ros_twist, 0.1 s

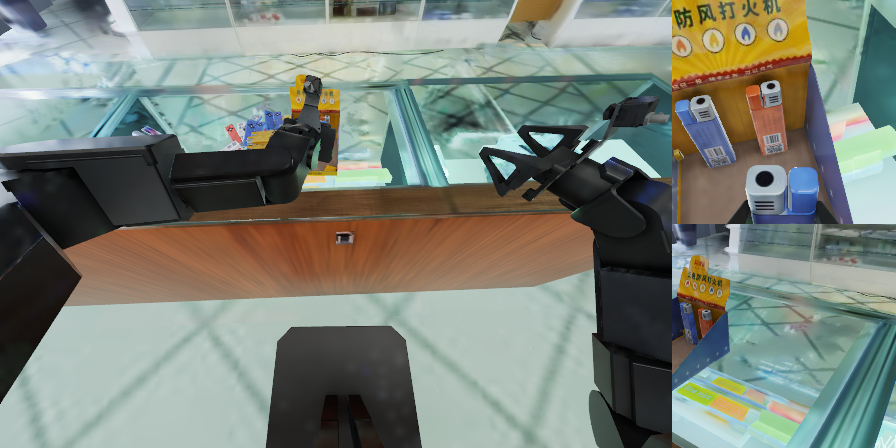R 511 -261 197, 85 52 -8, 53 -85 0, 99. L 646 62 117, 88 -20 -44, -25 -96 -8, 24. Base. Camera 221 28 438, 50 -1 -87, -1 -100 0

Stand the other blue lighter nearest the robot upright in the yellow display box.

right_twist: {linear: {x: 0.000, y: 0.000, z: 0.000}, angular: {x: 0.00, y: 0.00, z: 0.00}}
right_gripper: {position: 0.099}
left_twist: {linear: {x: 0.096, y: -0.066, z: -0.111}, angular: {x: -0.32, y: -0.11, z: 0.21}}
left_gripper: {position: 0.013}
cmd_vel: {linear: {x: 0.000, y: 0.000}, angular: {z: 0.00}}
